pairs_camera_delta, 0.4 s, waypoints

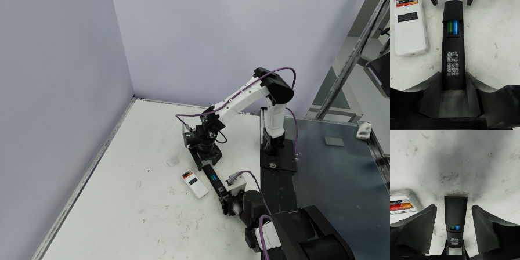R 49 147 956, -9 56 82, 90 -31 31, 58. L 119 258 866, -40 -33 85, 90 -32 30, 40. Camera 826, 1 -68 -73

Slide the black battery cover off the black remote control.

R: position x=+7 y=+12 z=+15 rotation rx=+1.0 ry=+2.8 rz=-2.6 grip=+1 | L: position x=+6 y=+29 z=+3 rotation rx=-5.6 ry=+1.3 rz=-0.6 grip=-20
